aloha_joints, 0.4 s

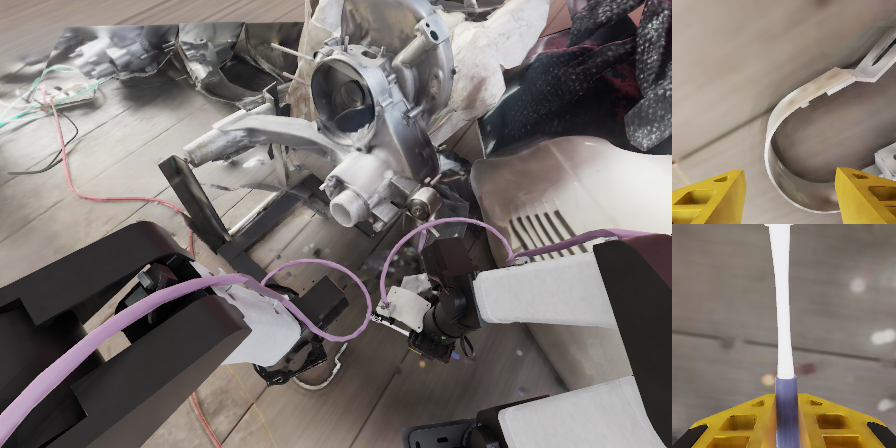R joints 4 93 21 -16 -4 -52, 172 -206 99, 3 7 -100, 83 -56 -2, 10. L joints -52 114 40 -14 0 -70, 162 23 74, 2 -3 -100, 31 -95 4, 47. Camera 50 -2 726, 51 -11 -86, -12 -99 6
[-0.903, 1.986, 0.703, -0.246, 0.002, -1.220, 0.49, 0.070, 1.629, 0.363, -0.277, -0.070, -0.908, 0.11]

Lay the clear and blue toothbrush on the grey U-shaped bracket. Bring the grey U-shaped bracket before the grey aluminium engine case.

[-0.773, 1.705, 0.649, -0.526, 0.001, -1.082, 0.50, 0.453, 1.647, 0.383, -0.228, -0.053, -0.466, 0.00]
